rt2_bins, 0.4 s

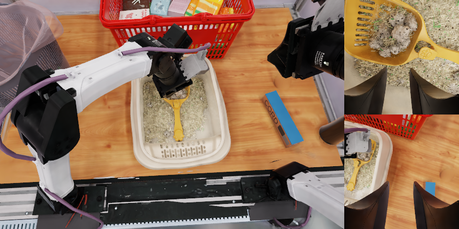R 241 -230 351, 81 26 -52, 31 -95 0, 31. L 315 3 86, 18 -28 -94, -94 -34 -8, 34. Camera -34 5 717, 38 -2 -92, -5 -100 0

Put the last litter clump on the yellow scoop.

0 128 128 128 128 128 128 160 93 128 127 144 157 156 132
